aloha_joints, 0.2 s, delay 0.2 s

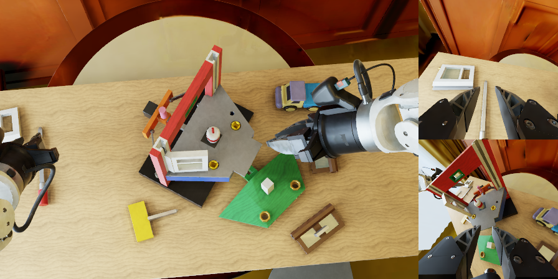R joints -38 -29 -9 -89 82 14 23, 348 -131 216, 17 72 -67, 59 -62 -52, 22. L joints 45 -32 12 -83 -99 -13 19, 423 294 139, 66 -9 -74, 5 -99 16, 29. Camera 110 14 1064, 29 -4 -96, -12 -99 0
[0.792, -0.564, 0.206, -1.443, -1.731, -0.221, 0.334, 0.36, -0.656, -0.506, -0.156, -1.557, 1.429, 0.241, 0.401, 0.28]

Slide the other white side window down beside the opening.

[0.766, -0.697, 0.210, -1.231, -1.735, -0.141, 0.419, 0.37, -0.758, -0.442, -0.122, -1.477, 1.693, 0.216, 0.451, 0.28]
